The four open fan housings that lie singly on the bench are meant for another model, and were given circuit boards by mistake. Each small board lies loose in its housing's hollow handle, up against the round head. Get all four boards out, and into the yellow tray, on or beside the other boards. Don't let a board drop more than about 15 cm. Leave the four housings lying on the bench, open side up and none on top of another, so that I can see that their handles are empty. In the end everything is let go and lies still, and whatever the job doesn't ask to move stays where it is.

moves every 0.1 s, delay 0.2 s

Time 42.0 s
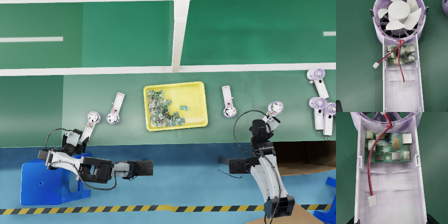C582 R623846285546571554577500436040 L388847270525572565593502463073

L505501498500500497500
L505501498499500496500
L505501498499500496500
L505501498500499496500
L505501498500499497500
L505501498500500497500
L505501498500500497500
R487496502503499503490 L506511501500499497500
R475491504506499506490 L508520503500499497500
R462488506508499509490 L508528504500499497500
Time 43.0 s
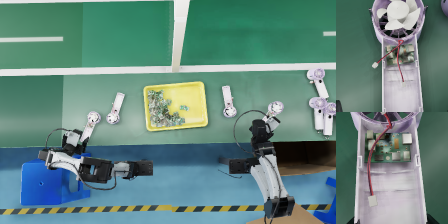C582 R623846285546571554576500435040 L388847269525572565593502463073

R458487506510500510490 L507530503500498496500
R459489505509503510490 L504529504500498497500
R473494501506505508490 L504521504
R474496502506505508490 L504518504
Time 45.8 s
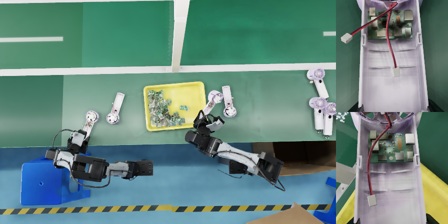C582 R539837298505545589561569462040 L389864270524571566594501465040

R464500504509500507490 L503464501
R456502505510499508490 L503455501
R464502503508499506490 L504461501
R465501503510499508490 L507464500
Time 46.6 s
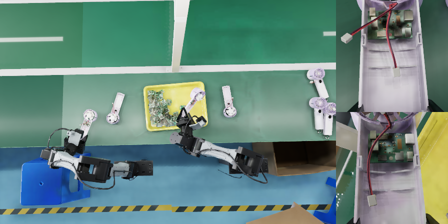C582 R517838302497530595547584475040 L388850270525572565594500465040

R478500500511498508490 L505486501
R481502499511498508490 L504487501
R484503498511498508490 L503487501
R487505497510498507490 L503487501
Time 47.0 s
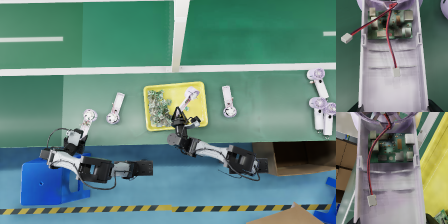C582 R511836303494519598538591485040 L389849270526571565594498465040

R489507496511497507490 L502487501
R489506496512497509490 L502488501
R491506495510496507490 L502488502
R492505494511496508490 L502488501
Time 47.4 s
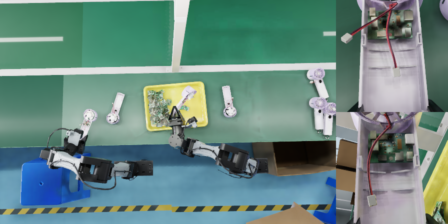C582 R507836304493507600528596495040 L389849270526571565594498465040

R492502494512495510490 L502488502
R493503494507495530490 L502488502
R493503494502493549490 L502488501
R493497494497492566490 L502488501
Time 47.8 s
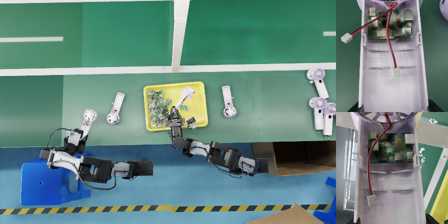C582 R506838304493496600516599505040 L389849270526571565594498465040

R492499494495491575490 L502488501
R492504494496492555490 L502488502
R492505494497493534490 L502488502
R491507494499493516490 L502489501
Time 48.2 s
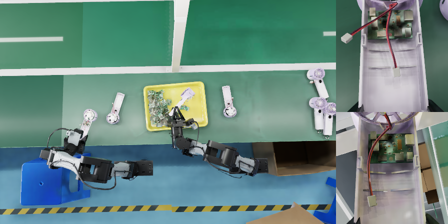C582 R507835304494493600454589503040 L389849270526571565594498465040

R491508494499494506490 L502490501
R491508494500494502490 L502491501
R491509494500494499490 L502491502
R491509494500495498490 L501491502
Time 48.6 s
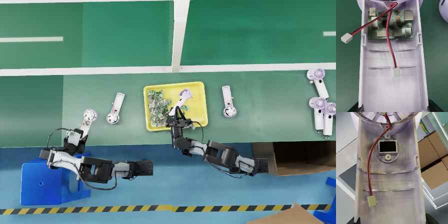C582 R507835304494493600441581502040 L389848270526571565594498465040

R491509494500495498490 L501491502
R491509494500495498490 L501491502
R491509494500495498490 L501491502
R491509494500495497490 L501491502
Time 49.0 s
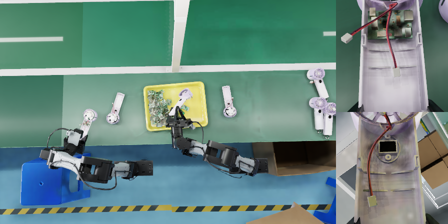C582 R507835304494493600440580502040 L389848270526571565594498465040

R491509494500494497490 L501492501
R492509495500495497490 L502495501
R492508496500495497490 L502498500
R492508496500495497490
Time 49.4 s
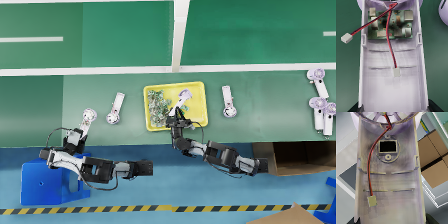C582 R507835304494493600440580502040 L389846270525572565594499465040

R493509496500495497490
R493508496500495497490
R493508496500495497490
R493508496500495497490
R493509496500495497490
R493508496500495497490
R493508496500496497490
R494508497500496497490
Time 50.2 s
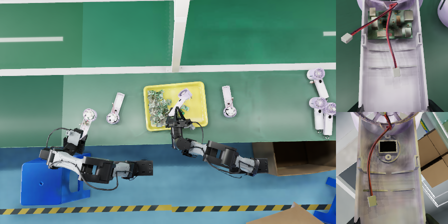C582 R507835304493493600440580501040 L390846270525572565594499465040

R495508497500496497490
R495507497500496498490
R495507497500496498490
R495507498500497498490
R495507497500497498490
R495507497500497497490
R495506497500497498490
R495506497500497498490
R495506498500497498490
